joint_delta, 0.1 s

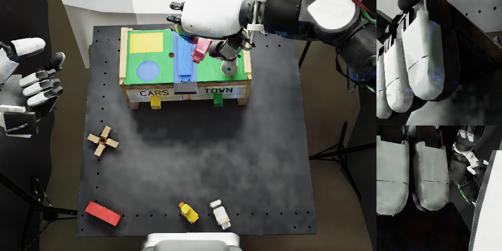R joints 6 -76 84 -117 38 35, 509 -8 220, -30 39 -87, -41 -87 -25, 20, tips 39 95 67, 41 49 72, 22 74 4, 36 74 -10, 49 73 -28. L joints 31 -37 77 -68 41 -31, 506 260 216, 82 -52 25, 8 -34 -94, 35, tips 24 -101 84, 23 -39 86, 23 -73 23, 39 -70 12, 57 -68 2. Camera 129 -10 839, 35 4 -94, 0 -100 -5

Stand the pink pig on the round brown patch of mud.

R538414659429614547480i500500500r500500500 L500500500500500500505t500500500i500500500
